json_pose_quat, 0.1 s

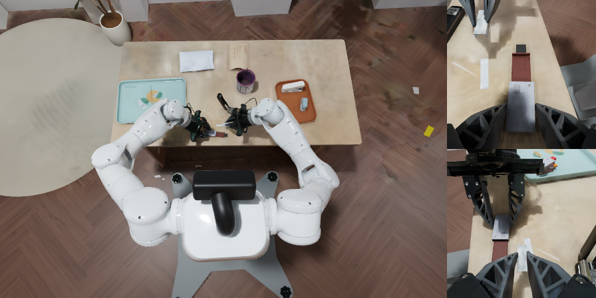R 434 -20 64, 12 68 -72, 99 -17 0, 10. L 412 76 13, -8 -59 -80, -99 14 0, 30. Camera -39 -3 1189, 30 0 -95, -1 -100 -1
{"right": {"position": [0.434, -0.020, 0.064], "rotation": [0.241, -0.710, -0.597, -0.286], "gripper": 0.010}, "left": {"position": [0.412, 0.076, 0.013], "rotation": [0.236, 0.621, -0.719, 0.205], "gripper": 0.030}}

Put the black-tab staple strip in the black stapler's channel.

{"right": {"position": [0.484, -0.068, 0.072], "rotation": [0.209, -0.745, -0.571, -0.276], "gripper": 0.006}, "left": {"gripper": 0.020}}
